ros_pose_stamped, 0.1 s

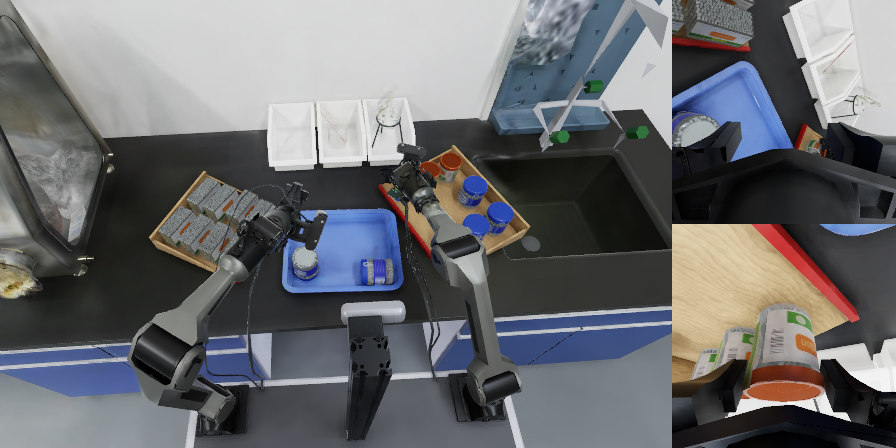R 599 -209 88, 58 -21 -78, 34 94 1, 67. L 385 114 246, 71 -19 -68, 59 -38 71, 84. Camera -174 33 1032, 55 -2 -83, -5 -100 -1
right_pose: {position: {x: 0.5995, y: -0.2092, z: 0.0879}, orientation: {x: 0.167, y: 0.930, z: -0.052, w: 0.324}}
right_gripper: {position: 0.0669}
left_pose: {position: {x: 0.3851, y: 0.1143, z: 0.2461}, orientation: {x: 0.783, y: 0.478, z: 0.274, w: 0.289}}
left_gripper: {position: 0.0837}

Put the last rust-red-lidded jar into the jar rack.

right_pose: {position: {x: 0.5993, y: -0.2096, z: 0.0757}, orientation: {x: 0.165, y: 0.932, z: -0.054, w: 0.317}}
right_gripper: {position: 0.0495}
left_pose: {position: {x: 0.3641, y: 0.1117, z: 0.2239}, orientation: {x: 0.815, y: 0.438, z: 0.297, w: 0.236}}
left_gripper: {position: 0.0842}
